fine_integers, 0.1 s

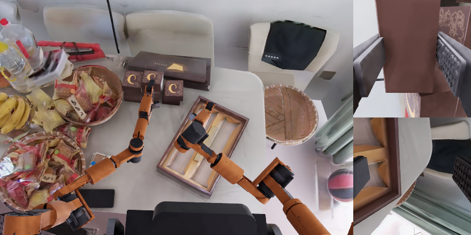R 576 -92 201, 70 -36 -62, 55 -29 79, 73. L 724 152 145, 95 -11 -28, -27 2 -96, 43. Camera -38 48 1364, 45 0 -89, 2 -100 2
57577,-9226,20051,19679,11982,5892,7260,72405,15238,14474,-13506,15039,-11413,4290

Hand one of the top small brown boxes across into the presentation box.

57574,-9211,20062,19679,11984,5897,7260,72122,15149,15538,-13518,14996,-11350,3748
